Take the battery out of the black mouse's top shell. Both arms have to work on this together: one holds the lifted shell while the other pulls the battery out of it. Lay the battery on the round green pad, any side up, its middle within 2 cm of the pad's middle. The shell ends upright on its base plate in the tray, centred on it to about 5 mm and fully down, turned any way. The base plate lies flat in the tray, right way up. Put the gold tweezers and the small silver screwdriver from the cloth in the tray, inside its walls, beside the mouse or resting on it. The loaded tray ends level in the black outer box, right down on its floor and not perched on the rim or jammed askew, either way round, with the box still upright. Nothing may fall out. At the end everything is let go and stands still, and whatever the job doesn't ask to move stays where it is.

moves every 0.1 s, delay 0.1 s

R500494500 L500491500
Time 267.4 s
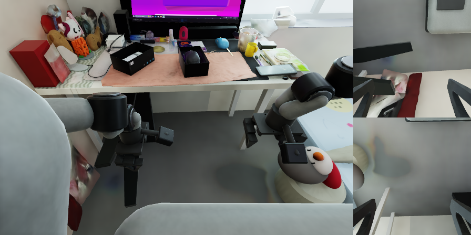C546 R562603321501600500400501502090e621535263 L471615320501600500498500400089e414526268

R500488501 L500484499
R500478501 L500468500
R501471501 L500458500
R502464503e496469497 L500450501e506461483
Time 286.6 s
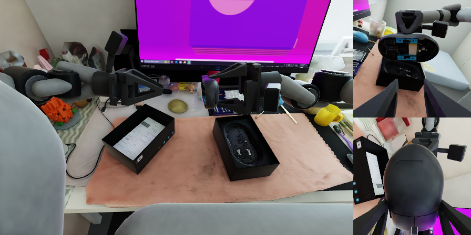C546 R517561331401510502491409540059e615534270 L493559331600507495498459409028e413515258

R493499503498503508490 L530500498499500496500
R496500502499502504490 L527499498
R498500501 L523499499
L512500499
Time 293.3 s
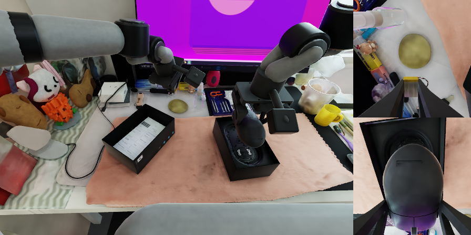C546 R547586322498600500400498496059e614519270 L499593365518594530454535418016e433520284

R500520496 L506528507
R498517497 L505521506
R499509498 L503510504
R498504497e498497501 L501504502
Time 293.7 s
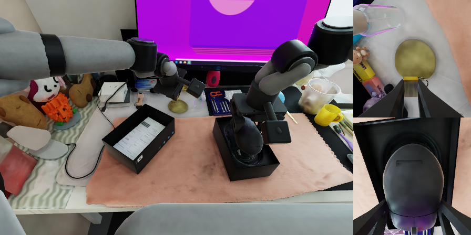C546 R547593321501600499400501496059e614522271 L500603367518594530454535418016e436525289

R499501498 L500500502
L500499502
R500498502
hold
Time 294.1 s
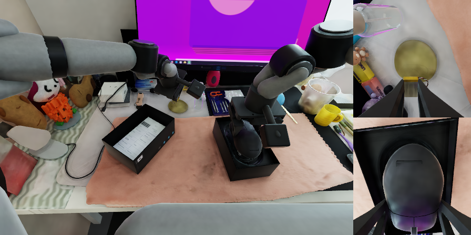C546 R546594320500600498400500496059e613522271 L500603367518594530455535418016e436526289

hold
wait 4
R501506501 L501504501
R501512502 L503508503
R500515501 L504513503
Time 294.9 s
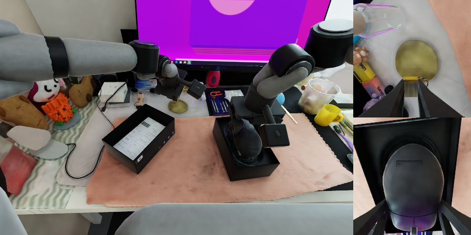C546 R547594321501600500400501495059e613522271 L501604368517593531454536418016e436526290

R500515499 L505517503
R500514498 L504516502
R500514497 L504512501
R500510496498500501514 L501506501499500500514
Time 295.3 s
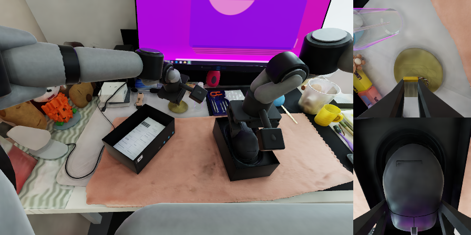C546 R547598322501600500400501494059e613524273 L503609369517594531454535418016e438530292

R500506497498500501514 L499503501499500500514
R500503497499501501513 L499501500500500500513
R500503497
R500503497
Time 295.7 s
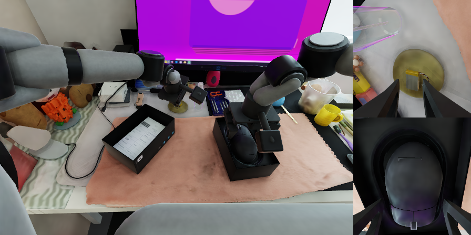C546 R547600322500600500400500495072e613525273 L503610370517594531454535418028e438530292

R501504497
R500503497
R500493498 L498491497
R500482499 L497482494
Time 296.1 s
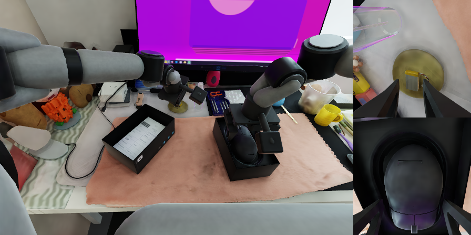C546 R547600321500600499400500495072e613525273 L503610369517594531454535418028e438530292

R502470501 L493462489
R504464504 L488449486
R513472510504500498496 L480442480500498501500
R521483512505501498500 L474441475499498501500
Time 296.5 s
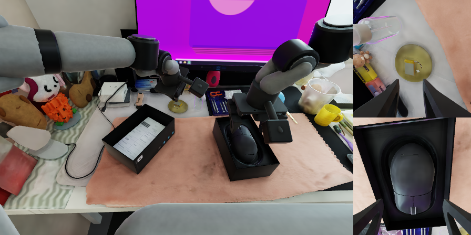C546 R545588322498600498400498498072e610517271 L501595367519594529451535420028e432519291

R538494519507503498488 L463454466497497502500
R547498525509503498490 L457465460497497503500
R556502527509505498485 L453478453495496503500
R557504526509505498491 L452483451494496503500
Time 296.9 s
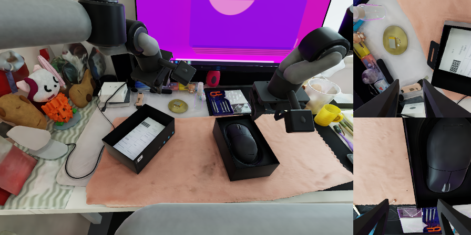C546 R560584331502600509400502501056e612513264 L486576351515595526453530417028e423506271

R559503527509505498485 L451484451495496503500
R558502527509504498490 L451483451495496502500
R555503525508504498486 L452483451495496502500
R551504523508504498492 L452483451495496502500
